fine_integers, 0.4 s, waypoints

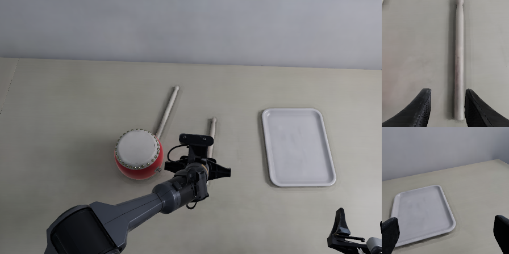R 174 -331 189, 96 -15 -24, -18 -98 -10, 95. L 333 35 99, 55 -8 -83, -9 -99 3, 32. Camera -10 57 944, 47 1 -88, 4 -100 1
17395,-33101,18927,24278,-3141,19184,9540,33337,3503,9946,29458,-1244,8932,3227

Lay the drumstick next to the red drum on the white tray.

17395,-33101,18929,24277,-3141,19185,9540,33159,1008,7541,29771,-1624,8944,3215
